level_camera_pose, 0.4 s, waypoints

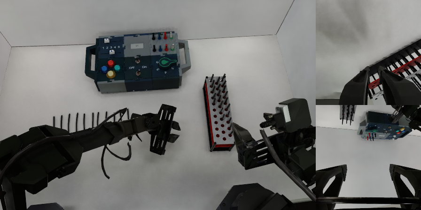R 188 545 218, -30 57 77, -95 -6 -32, 71. L 46 855 311, 51 84 19, 28 -38 88, 13. Camera 931, -2 90 43, 100 2 0
R547636304470557577405494468071 L511714328551584519528462588013

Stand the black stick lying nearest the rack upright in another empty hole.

R547636304470557577406494468071 L493717324537585538558447561014
